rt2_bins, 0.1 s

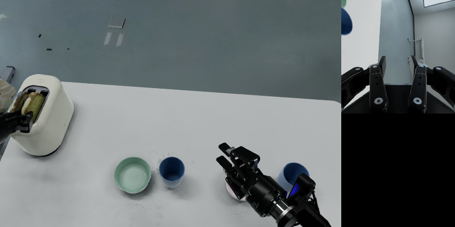R 382 -74 268, 76 59 -27, 34 0 94, 44. L 487 479 206, 74 -7 -66, -9 -100 1, 33. Camera 107 33 911, 51 4 -86, 7 -100 0

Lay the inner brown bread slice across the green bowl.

0 128 128 128 128 128 128 128 130 128 126 128 128 128 160
